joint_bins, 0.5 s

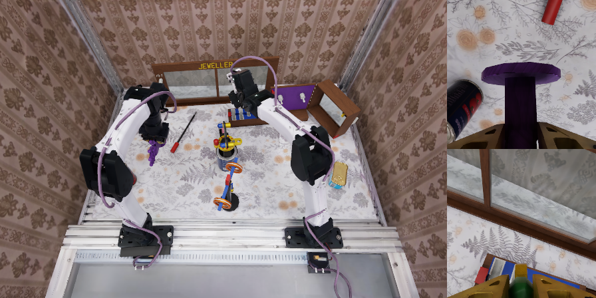R joints 29 119 106 -27 14 -4, 523 -44 205, 76 18 -62, 37 -91 20, 14. L joints -15 99 96 -86 -10 -8, 312 268 186, 3 17 -98, -6 -98 -18, 20. Camera -172 -22 947, 50 4 -86, 2 -100 -4

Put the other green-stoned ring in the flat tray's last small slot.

114 172 185 77 121 174 0 127 124 111 126 97 185 0
